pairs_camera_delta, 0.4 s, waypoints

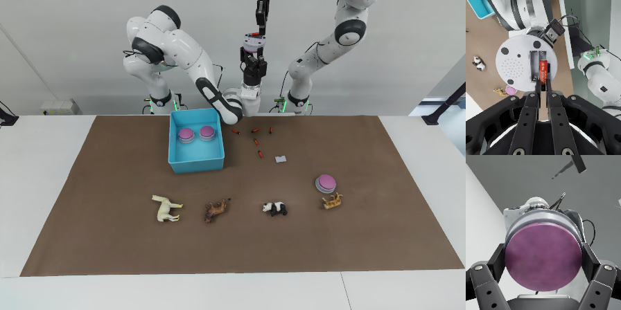R 76 -405 798, -4 -56 -83, 53 69 -49, 79. L 105 -440 780, 8 61 79, 24 -78 58, 10. Camera 891, 2 -58 -81

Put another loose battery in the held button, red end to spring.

R: position x=+0 y=+0 z=+0 grip=-40 | L: position x=-11 y=+3 z=+9 rotation rx=+0.4 ry=-0.9 rz=+1.2 grip=-10
